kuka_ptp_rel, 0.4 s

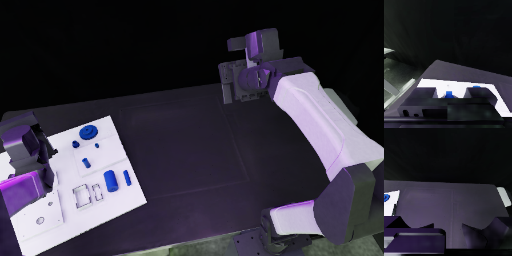R joints 0 72 70 -40 0 0, 336 -249 222, 74 1 -67, 0 -100 -1, 73. L joints 8 83 33 31 -11 -4, 396 330 109, 90 30 -32, 32 -95 0, 17. Camera -131 8 719, 61 -16 -78, -25 -97 0

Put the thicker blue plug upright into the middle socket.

R: GRIP(73.2)
L: PTP_REL {A1 -3.28, A2 3.60, A3 14.31, A4 -25.74, A5 -9.33, A6 -11.82}
L: GRIP(1.8)
